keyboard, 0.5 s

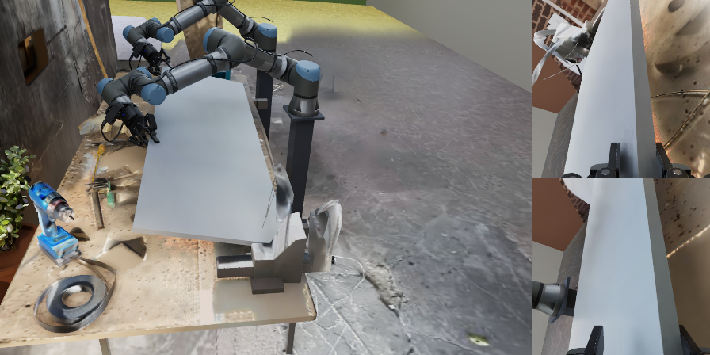R -454 701 2089, 70 45 -56, -59 80 -9, 59. L -354 710 1334, 65 40 -64, -58 81 -9, 30. Camera 804, 3 53 85, 100 -6 0

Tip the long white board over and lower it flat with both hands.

R> a3 f12 l1 x1 L> a3 f12 l1 x29
